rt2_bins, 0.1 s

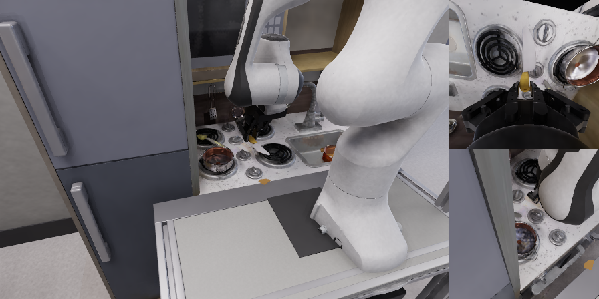R 384 75 132, 23 4 -97, -16 99 0, 25. Camera -308 359 588, 79 -22 -57, -27 -96 0

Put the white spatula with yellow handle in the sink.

0 128 128 128 128 128 128 255
